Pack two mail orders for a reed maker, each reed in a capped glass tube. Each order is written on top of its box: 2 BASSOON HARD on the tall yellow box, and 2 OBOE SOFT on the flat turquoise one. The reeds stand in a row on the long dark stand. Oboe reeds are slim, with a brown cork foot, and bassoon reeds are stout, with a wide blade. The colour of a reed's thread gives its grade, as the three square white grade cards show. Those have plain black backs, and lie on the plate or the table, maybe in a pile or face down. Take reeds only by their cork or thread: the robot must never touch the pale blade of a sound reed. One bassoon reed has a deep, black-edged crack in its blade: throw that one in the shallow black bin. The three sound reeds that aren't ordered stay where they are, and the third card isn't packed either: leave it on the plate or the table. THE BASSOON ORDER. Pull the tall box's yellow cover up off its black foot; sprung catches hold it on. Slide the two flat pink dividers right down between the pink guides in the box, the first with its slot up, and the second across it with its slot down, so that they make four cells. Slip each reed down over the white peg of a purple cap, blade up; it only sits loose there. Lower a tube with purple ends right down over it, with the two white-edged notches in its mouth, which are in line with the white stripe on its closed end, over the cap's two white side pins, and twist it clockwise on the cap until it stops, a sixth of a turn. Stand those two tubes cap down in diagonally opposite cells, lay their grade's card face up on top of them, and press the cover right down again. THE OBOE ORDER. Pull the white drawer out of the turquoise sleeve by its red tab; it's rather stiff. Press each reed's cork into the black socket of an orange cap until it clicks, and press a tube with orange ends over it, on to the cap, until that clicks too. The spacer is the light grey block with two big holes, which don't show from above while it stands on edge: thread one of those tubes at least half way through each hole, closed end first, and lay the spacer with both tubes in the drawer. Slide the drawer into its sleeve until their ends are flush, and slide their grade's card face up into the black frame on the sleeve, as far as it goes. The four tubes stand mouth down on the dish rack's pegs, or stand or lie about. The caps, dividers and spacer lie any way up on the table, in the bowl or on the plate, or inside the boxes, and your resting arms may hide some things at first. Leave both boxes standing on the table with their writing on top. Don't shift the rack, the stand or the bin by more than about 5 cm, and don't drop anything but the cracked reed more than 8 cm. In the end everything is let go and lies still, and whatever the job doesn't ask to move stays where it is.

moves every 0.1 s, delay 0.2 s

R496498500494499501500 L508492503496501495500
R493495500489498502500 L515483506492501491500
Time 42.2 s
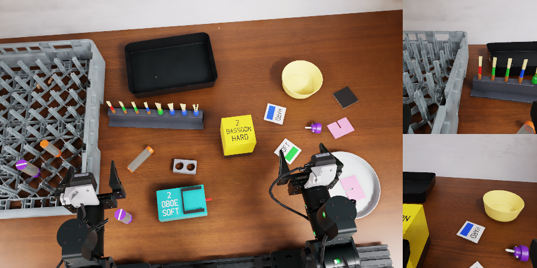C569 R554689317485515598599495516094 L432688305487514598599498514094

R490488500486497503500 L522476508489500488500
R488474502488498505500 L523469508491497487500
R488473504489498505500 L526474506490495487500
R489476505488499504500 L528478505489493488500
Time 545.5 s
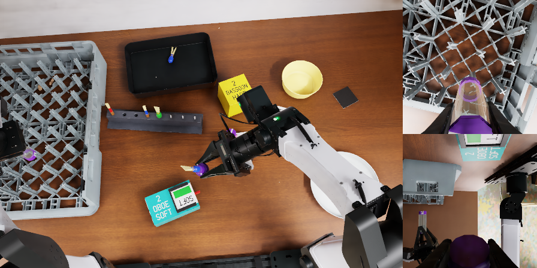C569 R494685301419550470535500406029 L395676314495596527595497530026

L543471510511518498490
L540474508510517498490
L541472506511517498490
L543471504511518498490
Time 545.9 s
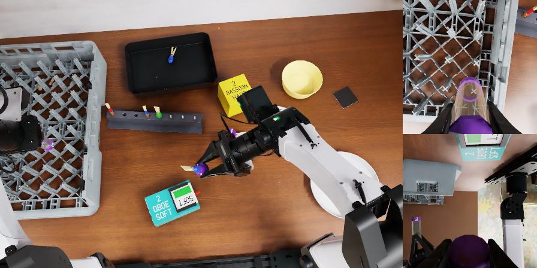C569 R494685301419550470535500406029 L407671318501594534599494514026

L541472503511517497490
L543473501511518497490
L544473499511519497490
L542474497510518497490
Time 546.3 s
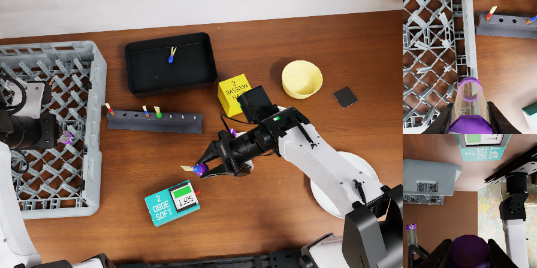C569 R494685301419550470535500406029 L418666319509592539600491498026

L542474494510518496490
L544474492511519496490
L541475492511518496490
L542476489510518495490
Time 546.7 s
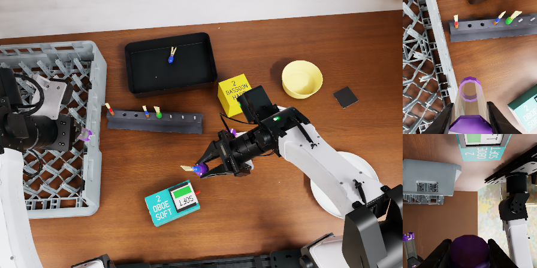C569 R494685301419550470535500406029 L431662318518589542597489480026

L543478486509519494490
L540481486508518494490
L540480483509519494490
L542481480509520493490
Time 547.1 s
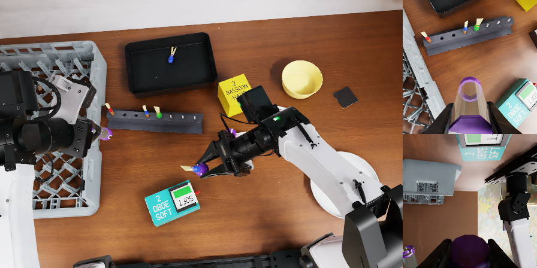C569 R494685301419550470535500406029 L443656316529585544592488464026

L539483480508519493490
L540483478507519493490
L541483475507520492490
L537484476506519492490
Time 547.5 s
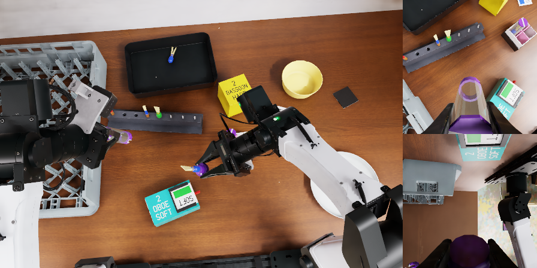C569 R494685301419550470535500406029 L454652311540581544584487448026

L536484473507520492490
L537485471507520492490
L533487472507519493490
L529488474506517494490
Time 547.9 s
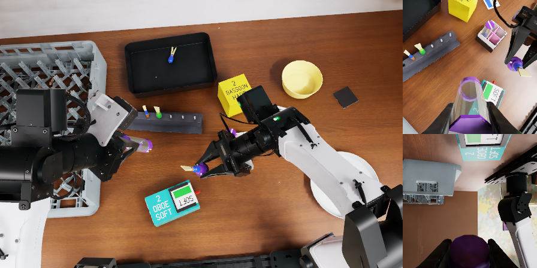C569 R494685301419550470535500406029 L465649304552576539572485433026

L525491478506515495490
L522494480505514495490
L517494484505511495490
L514497490504509496490
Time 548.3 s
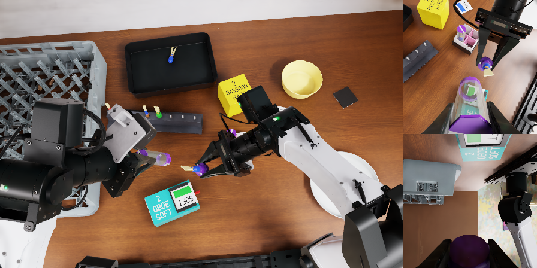C569 R494685301419550470535500406029 L473648298559574533562485423026

L512499493504506497490
L510501495503505498490
L508501495503504498490
L506501497503503498490
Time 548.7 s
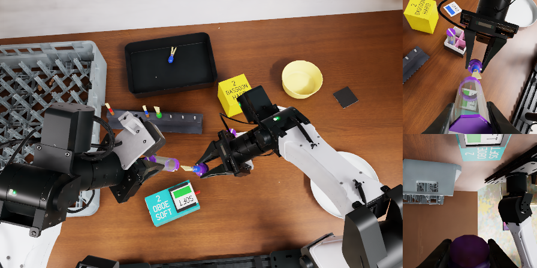C569 R494685301419550470535500406029 L476650296562572531557486419026

L506502497503502498490
L505501497502501499490
L503499497
L502496498
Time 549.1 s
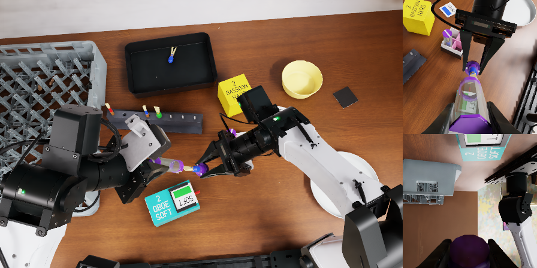C569 R494685301419550470535500406029 L478652296563572530555486418026

L501496498502501498490
L501495498503501498490
L502495498503501498490
L502495497
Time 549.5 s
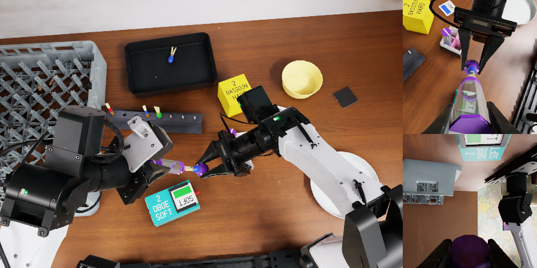C569 R494685301419550470535500406029 L478652296562572530555487418026

L501497498
L501499499
hold
hold
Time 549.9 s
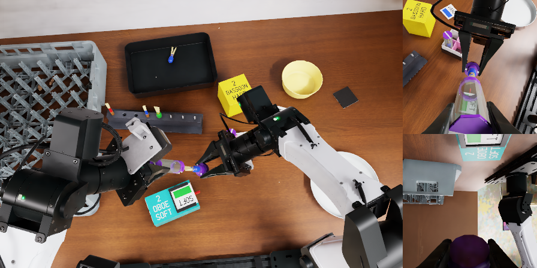C569 R494685301419550470535500406029 L478651296563571532555488418026

hold
hold
hold
hold
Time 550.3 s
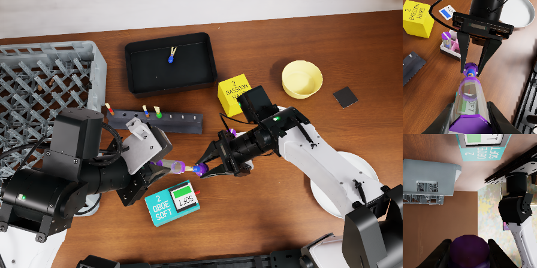C569 R494685301419550470535500406029 L478651295563571531555487417026

hold
L501501500
L502503500
L502504501
L503504500
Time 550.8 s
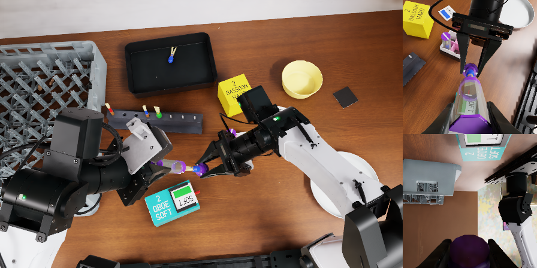C569 R494685301419550470535500406029 L478652296564570531555487417026

L502503500
L502504500
L501502500
L500502500
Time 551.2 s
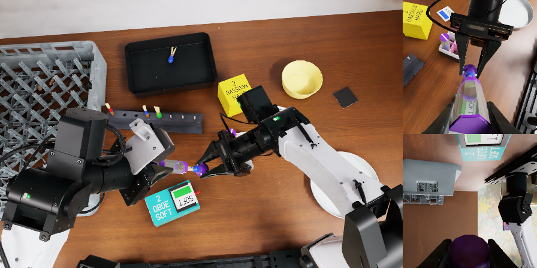C569 R494685301419550470535500406029 L480653296564570531553488416026

hold
L498501501
hold
hold
L498501501
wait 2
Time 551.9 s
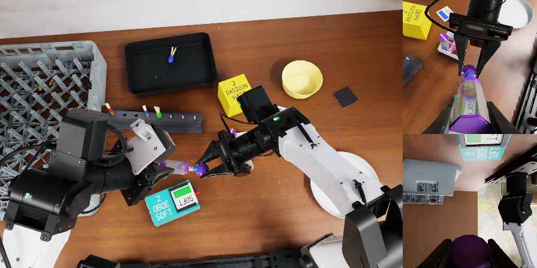C569 R494685301419550470535500406029 L480653296564570531554487417026

hold
hold
hold
L501501500
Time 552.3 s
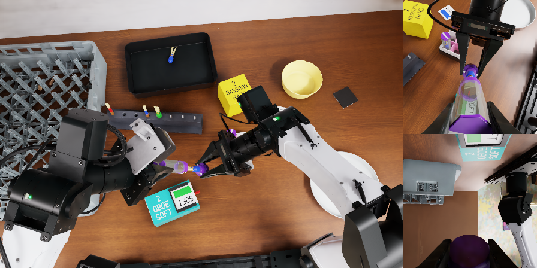C569 R494685301419550470535500406029 L479653296563571531555488417026

L502502500500501499490
L502504501
L502504501
L502504500
L503503500
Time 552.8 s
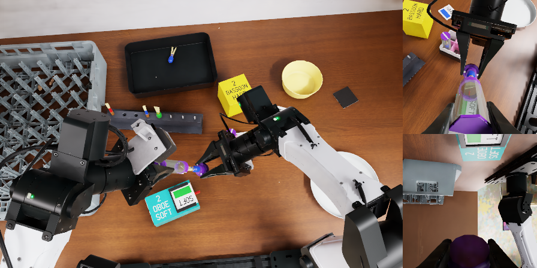C569 R494685301419550470535500406029 L480654296564571531555488417026

L503503500
L503503500
L503505501
L504506501
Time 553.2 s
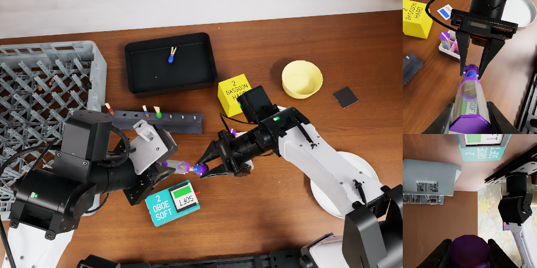C569 R494685301419550470535500406029 L480656296564570531554487417026

L504506501
L504507501
L503507501
L503507501
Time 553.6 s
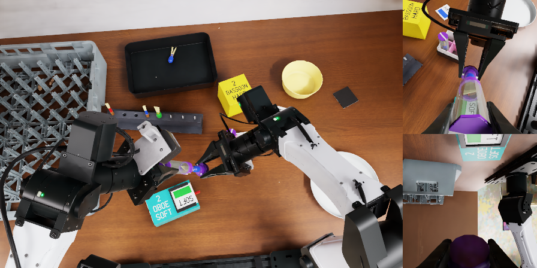C569 R494685301419550470535500406029 L482657297564570531553487416026

L503507502
L503507502
L503506502
L503507501
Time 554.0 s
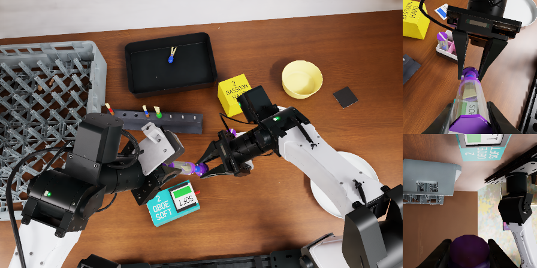C569 R494685301419550470535500406029 L483660297564570531554487416026

L503507501
L503507501
L503506502
L503507502
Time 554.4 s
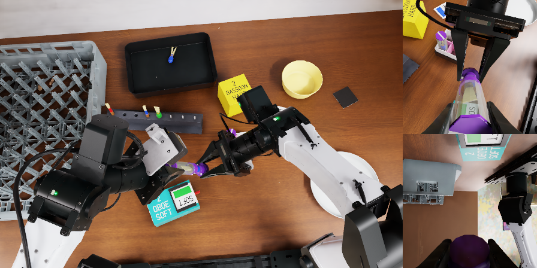C569 R494685301419550470535500406029 L484662298564570531554487416026

L503507502
L502506501
L502504501
L501502501
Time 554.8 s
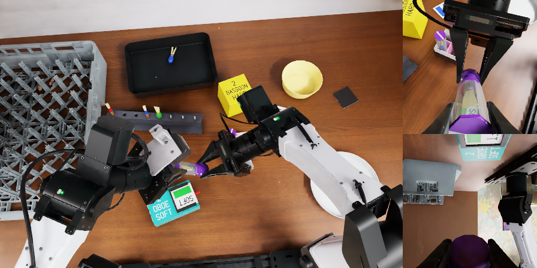C569 R494685301419550470535500406029 L485664298564570531554487417026

hold
hold
hold
L500502501
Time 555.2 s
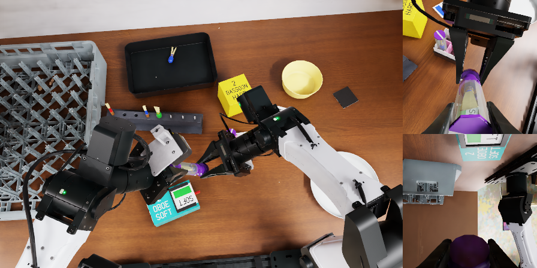C569 R494685301419550470535500406029 L485665298564570531554487417026

L501503501
L502504501
L502504501
L502504501
L502504501
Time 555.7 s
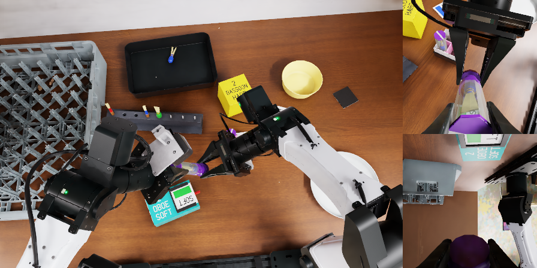C569 R494685301419550470535500406029 L486665299564570531554487417026

L501503501
L500503501
L500502501
hold
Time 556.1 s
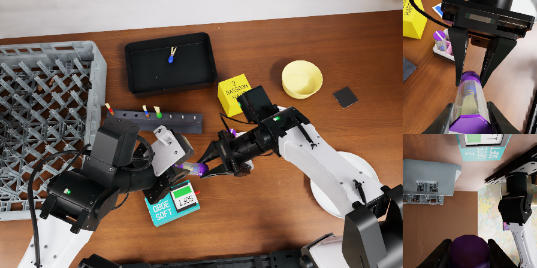C569 R494685301419550470535500406029 L486666299564570531554487417026

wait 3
L501502500
L501503501
L501504500
L501504500
L502504500
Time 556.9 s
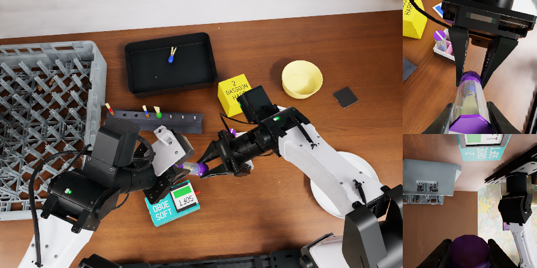C569 R494685301419550470535500406029 L487667299564570531554488417026

L502503501
L502503501
L502503501
L502504500
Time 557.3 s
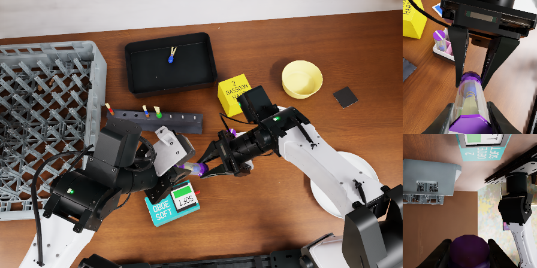C569 R494685301419550470535500406029 L487667299564570531554488417026

L502504501
L501505501
L502506501
L503507501
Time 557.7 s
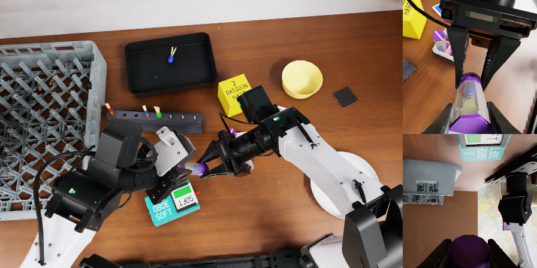C569 R494685301419550470535500406029 L488668299564570531554488417026

L503505501
L502504500
L501502501
L501502501
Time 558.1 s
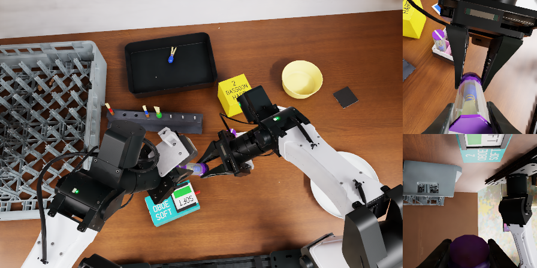C569 R494685302419550470535500406029 L488669299564570531554488417026

hold
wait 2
L500498502504507501490
L499495504508514503490
L500494503512520504490
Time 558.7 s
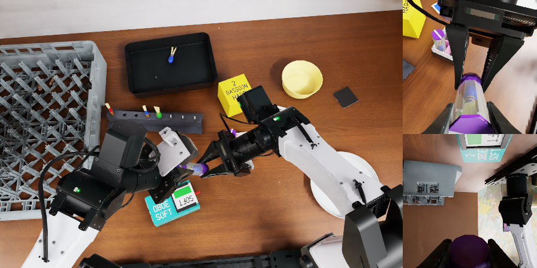C569 R494685302419550470535500406029 L488670299564570531553488416026

L500494502514523504490
R500498499 L499494501516525505490
R500498499 L499494501517525505490
R500498500 L500494501517526505490
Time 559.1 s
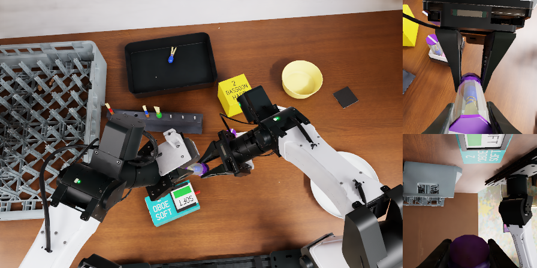C569 R494686302419551470535500406029 L489670300567570524537497407026

L500494502517526505490
L500494502517526505490
L500494502518525505490
L499495502518525504490
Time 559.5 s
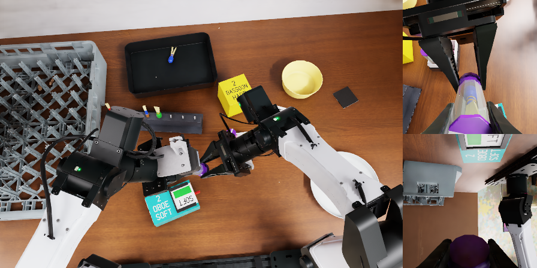C569 R494685302419551470535500406029 L489670300568571517513511401026

L499495502517525504490
L499495502517526504490
L499495502517526504490
L500498500516524504490
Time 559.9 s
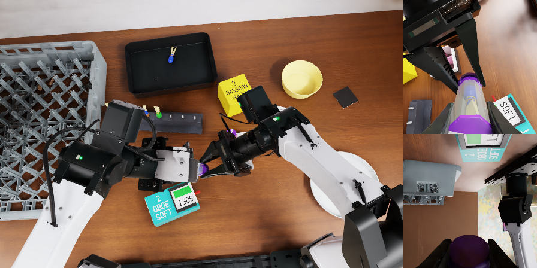C569 R494685301419550470535500406029 L489670299568573510489524404026

L500500498515523504490
L500501497513519504490
L500500499509513503490
L499500500505507502490
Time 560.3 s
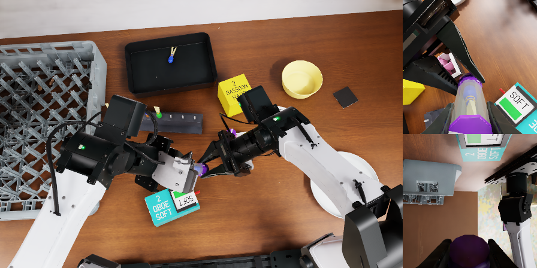C569 R494685301419550470535500406029 L488670299567574506468536412026

L499500500503504502490
L499500500502503502490
L499500500502503502490
R499500500500500501540 L499500501502503502490
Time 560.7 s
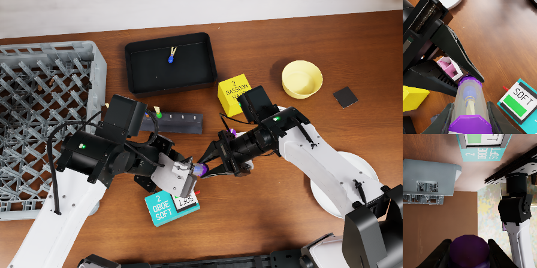C569 R494685301419550470535500406029 L489670299567574505465538414026

R499500500500500501540 L499500501502503501490
R500501500500500499536
R502506502502501497507 L502494500
R503507503502501496500 L502493500
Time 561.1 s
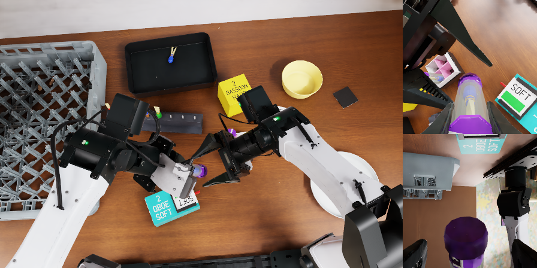C569 R494683301417546468536500407070 L488672299564577504460538416026

R503507503502501496500 L502493500
R502506503502501496500 L502493500
R502505502502501497500 L502494499
R514500509501501497500 L497484496499497496490
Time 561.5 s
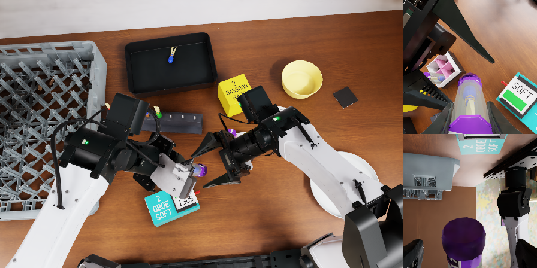C569 R494684301418548469536500407073 L488671299564576504460538417026

R525495517501502498500 L492473494499495495490
R520493518504501500500 L493476496501495495490
R520495520508499500500 L501484501497492500490
R525495516507499499500 L508495502489490506490
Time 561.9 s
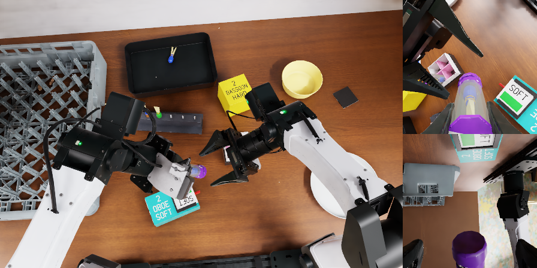C569 R500683304419550471532498405073 L487665297567574506463539416026

R529504525513497496500 L513502507485486511490
R528512531520494493500 L515509513484483514490
R526520532523491490500 L515514517485479515490
R526524531523489488500 L515515518486477516490
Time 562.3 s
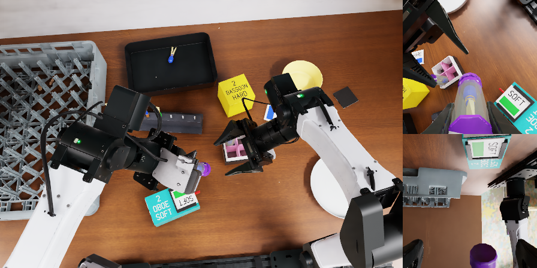C569 R508683310421556475533505406073 L492662298562578503468529410026

R527525531522488487500 L516517519488476516490
R528526531521487486500 L517517521489475516490
R529526531520486485500 L517519521491474516490
R530526532520485484500 L518520522493474516490
